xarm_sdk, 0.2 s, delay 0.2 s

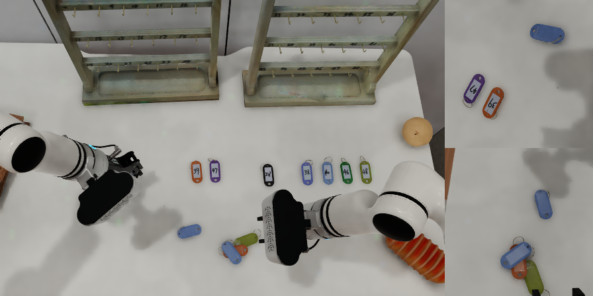R 290 -113 89, 8 37 -93, 99 4 10, 36. L 400 137 74, 18 -31 -93, -55 75 -36, 21. Camera 151 3 866, 36 -5 -93, -2 -100 4
right.set_servo_cartesian([289.5, -112.8, 88.8, 173.6, -21.2, 94.9])
right.set_gripper_position(489)
left.set_servo_cartesian([400.0, 137.4, 73.8, -159.0, -2.0, -144.6])
left.set_gripper_position(283)

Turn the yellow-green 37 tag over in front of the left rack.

right.set_servo_cartesian([290.7, -112.4, 78.9, 175.5, -10.8, 101.6])
right.set_gripper_position(498)
left.set_servo_cartesian([405.2, 138.1, 64.7, -167.4, 6.8, -159.1])
left.set_gripper_position(214)
